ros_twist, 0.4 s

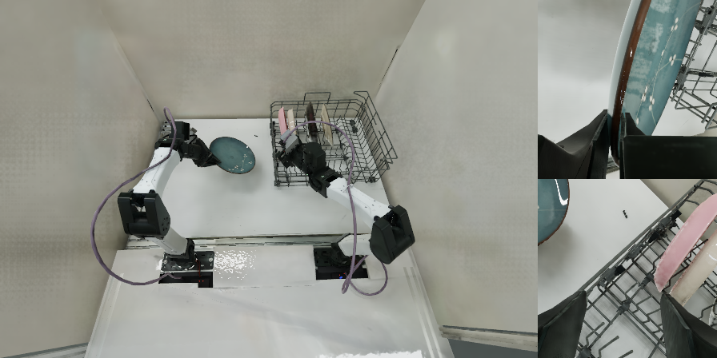R 374 -90 250, 81 54 -21, 58 -72 39, 55. L 363 192 189, 45 -44 -77, 36 -70 61, 8. Camera -182 2 952, 51 -3 -86, -3 -100 2

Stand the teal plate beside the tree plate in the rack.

right_twist: {linear: {x: -0.063, y: 0.102, z: -0.016}, angular: {x: -0.17, y: -0.17, z: 0.17}}
right_gripper: {position: 0.055}
left_twist: {linear: {x: -0.002, y: 0.002, z: -0.007}, angular: {x: 0.01, y: 0.02, z: 0.01}}
left_gripper: {position: 0.000}
